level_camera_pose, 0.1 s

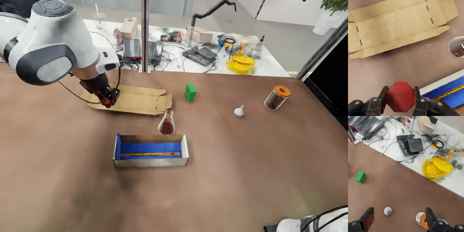R 494 127 700, -11 89 44, 83 -16 53, 81. L -191 489 462, 8 97 24, 94 0 -33, 44. Camera 717, 10 76 64, 99 -13 0
R624532425489589544583484553081 L452622366508597524594500467044

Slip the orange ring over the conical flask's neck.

R640557434502595533595488529081 L452622366508597524594500467004
